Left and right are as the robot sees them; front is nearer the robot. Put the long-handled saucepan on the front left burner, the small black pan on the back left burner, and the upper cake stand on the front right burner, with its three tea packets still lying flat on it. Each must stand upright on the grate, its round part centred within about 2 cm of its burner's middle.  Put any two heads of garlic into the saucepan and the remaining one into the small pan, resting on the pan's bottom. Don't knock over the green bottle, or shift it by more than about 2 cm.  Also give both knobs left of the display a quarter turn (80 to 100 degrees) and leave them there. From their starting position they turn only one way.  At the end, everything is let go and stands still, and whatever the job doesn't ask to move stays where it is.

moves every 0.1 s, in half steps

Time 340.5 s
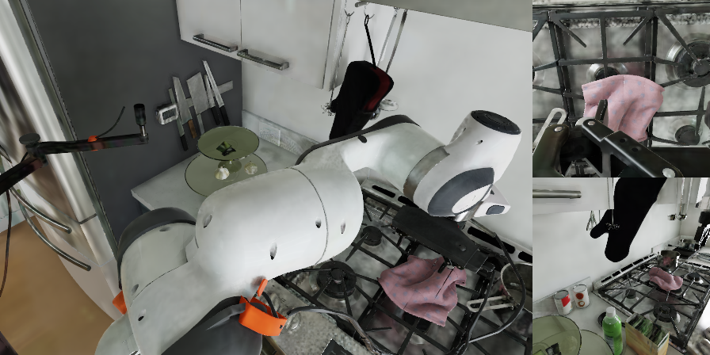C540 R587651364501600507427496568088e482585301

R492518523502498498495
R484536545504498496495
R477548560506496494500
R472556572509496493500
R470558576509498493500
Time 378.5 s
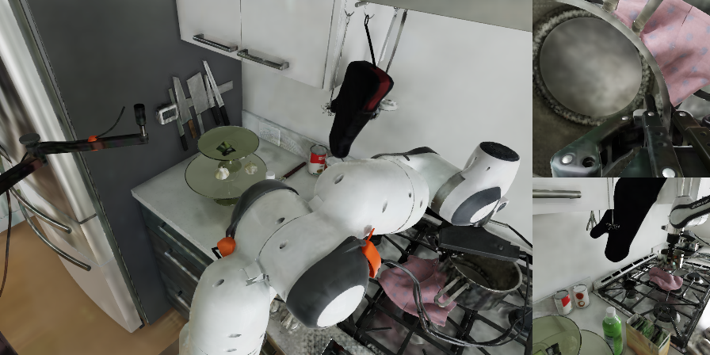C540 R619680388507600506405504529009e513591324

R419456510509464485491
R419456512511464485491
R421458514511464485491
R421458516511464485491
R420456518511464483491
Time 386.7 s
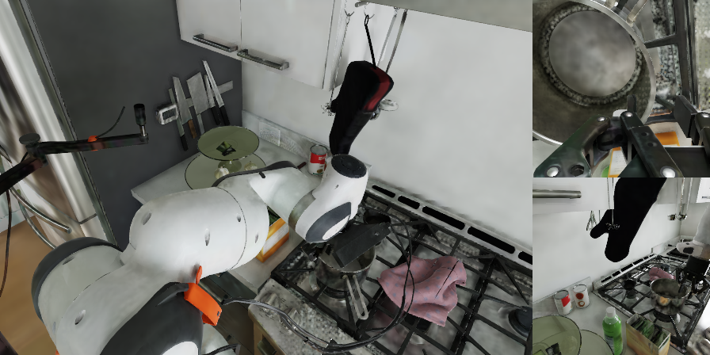C540 R542682392498598518417509444040e463588297

R476414526511532519500
R466450546514538527500
R461472559515542533500
R459480567517542535500
R456482573517542535500
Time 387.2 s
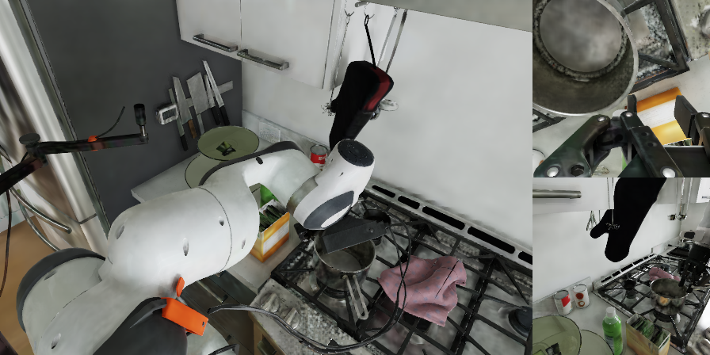C540 R536673398490596527406500467040e460589294

R456482575517542535500
R456480577517542535500
R458480577517544533500
R460480577517544533500
R462480577518544531500
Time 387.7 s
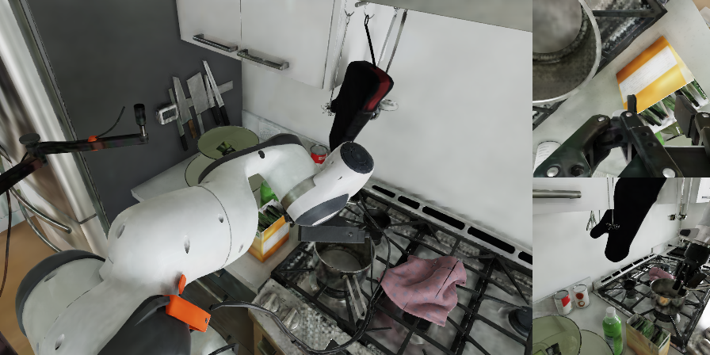C540 R527669408480589540402482492040e461589294

R462482577518544531500
R462486575518544531500
R462488573518546531500
R460492571517544533500
R459494569517544535500
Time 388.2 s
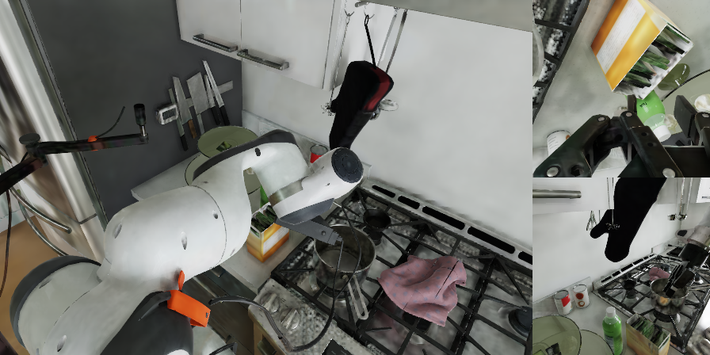C540 R520665419476581553407465512040e461589293

R457494569517542537500
R457496569517540539500
R457498569515538541500
R457502569515536543500
R456506571513534545500
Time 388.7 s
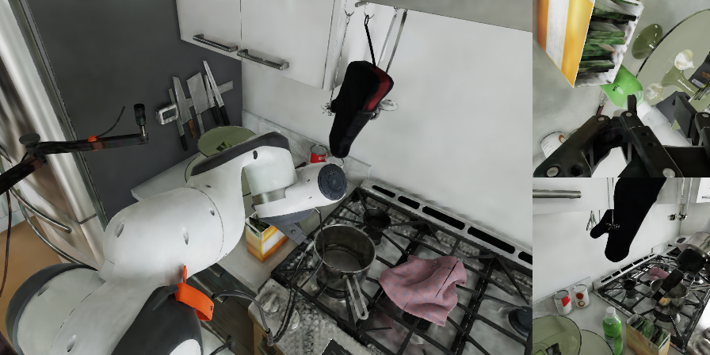C540 R509663431471566569426439528040e463589293

R456510571513534545500
R456512573512532547500
R456514573512530547500
R456516571512530547500
R458516573512530547500
